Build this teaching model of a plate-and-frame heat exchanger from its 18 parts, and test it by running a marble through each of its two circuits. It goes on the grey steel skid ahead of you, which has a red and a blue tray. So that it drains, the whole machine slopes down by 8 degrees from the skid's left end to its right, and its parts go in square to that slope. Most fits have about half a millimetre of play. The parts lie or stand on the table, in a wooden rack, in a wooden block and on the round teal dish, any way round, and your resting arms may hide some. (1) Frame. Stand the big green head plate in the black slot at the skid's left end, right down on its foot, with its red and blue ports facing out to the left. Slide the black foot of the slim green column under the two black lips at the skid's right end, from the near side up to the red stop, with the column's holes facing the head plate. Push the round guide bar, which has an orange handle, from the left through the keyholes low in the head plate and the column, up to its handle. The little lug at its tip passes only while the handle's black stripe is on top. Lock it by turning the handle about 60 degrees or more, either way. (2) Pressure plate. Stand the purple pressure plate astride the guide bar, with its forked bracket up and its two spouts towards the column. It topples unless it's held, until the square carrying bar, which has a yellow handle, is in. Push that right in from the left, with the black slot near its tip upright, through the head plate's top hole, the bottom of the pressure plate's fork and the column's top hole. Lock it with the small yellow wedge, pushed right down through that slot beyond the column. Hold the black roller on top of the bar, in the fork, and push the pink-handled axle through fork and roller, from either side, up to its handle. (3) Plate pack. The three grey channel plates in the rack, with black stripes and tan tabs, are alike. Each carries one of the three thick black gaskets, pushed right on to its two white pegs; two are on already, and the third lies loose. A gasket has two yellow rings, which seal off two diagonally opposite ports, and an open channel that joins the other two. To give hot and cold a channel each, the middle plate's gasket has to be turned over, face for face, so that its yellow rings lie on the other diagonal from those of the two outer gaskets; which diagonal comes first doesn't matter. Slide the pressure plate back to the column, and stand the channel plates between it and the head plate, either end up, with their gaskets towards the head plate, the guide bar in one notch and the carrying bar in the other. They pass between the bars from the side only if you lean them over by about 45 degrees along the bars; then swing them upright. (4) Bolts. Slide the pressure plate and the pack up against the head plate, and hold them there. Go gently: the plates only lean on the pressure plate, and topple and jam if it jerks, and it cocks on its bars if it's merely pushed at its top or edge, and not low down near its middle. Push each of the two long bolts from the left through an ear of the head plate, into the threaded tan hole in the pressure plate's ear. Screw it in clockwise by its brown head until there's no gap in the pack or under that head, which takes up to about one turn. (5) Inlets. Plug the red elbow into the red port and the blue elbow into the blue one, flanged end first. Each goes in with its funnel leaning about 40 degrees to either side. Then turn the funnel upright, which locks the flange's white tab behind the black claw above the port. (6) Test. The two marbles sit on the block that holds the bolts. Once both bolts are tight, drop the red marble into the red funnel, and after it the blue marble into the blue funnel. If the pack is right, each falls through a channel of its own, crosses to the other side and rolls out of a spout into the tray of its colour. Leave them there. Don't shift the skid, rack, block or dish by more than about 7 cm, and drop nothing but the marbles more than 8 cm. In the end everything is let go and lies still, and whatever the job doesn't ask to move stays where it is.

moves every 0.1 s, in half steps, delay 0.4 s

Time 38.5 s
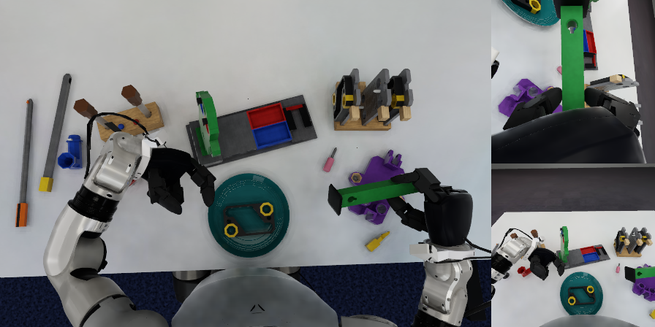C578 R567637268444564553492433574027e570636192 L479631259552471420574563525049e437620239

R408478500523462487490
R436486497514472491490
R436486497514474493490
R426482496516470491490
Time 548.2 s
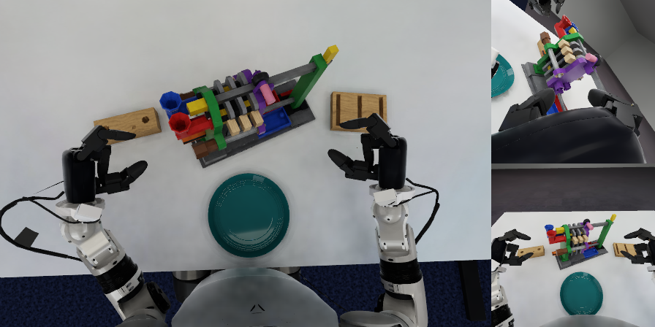C578 R541627287411520542519432571044e570642213 L454626281583530547481435574044e456647214

L500500500500500500505
L500500500500500500505
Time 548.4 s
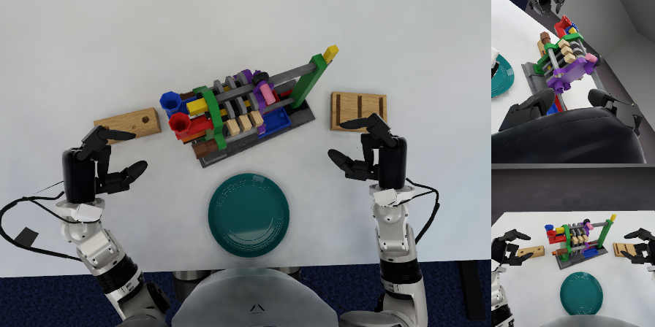C578 R541627287411520542519432571044e570642213 L454626281583530547481435574044e456647214

done
